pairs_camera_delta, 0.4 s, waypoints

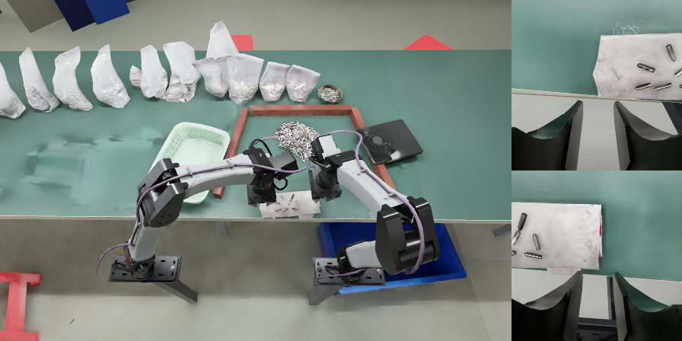R 210 87 964, 0 28 96, 100 -8 2, 31. L 17 102 960, -1 27 96, 100 -8 3, 31. Camera 943, -2 -50 -87

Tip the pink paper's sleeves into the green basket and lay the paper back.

R: position x=-2 y=+14 z=+32 rotation rx=-0.3 ry=+0.0 rz=-0.3 grip=-1 | L: position x=+7 y=+11 z=+33 rotation rx=-0.1 ry=+0.2 rz=+0.4 grip=-1
